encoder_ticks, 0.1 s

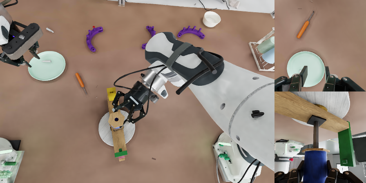R joints 125 42 -72 -135 107 84 36, 105 23 161, -65 63 -43, -69 -72 -1, 48. L joints 83 56 -115 -151 53 108 49, 335 353 206, 0 0 -100, -89 46 0, 41. Camera -3 7 706, 38 -11 -92, -4 -99 10
3468,2526,1225,510,3264,2999,2460,48,2995,2690,740,335,2651,3274,2609,41

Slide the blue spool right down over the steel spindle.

3469,2536,1224,515,3263,2995,2463,8,2995,2690,741,335,2651,3274,2609,41
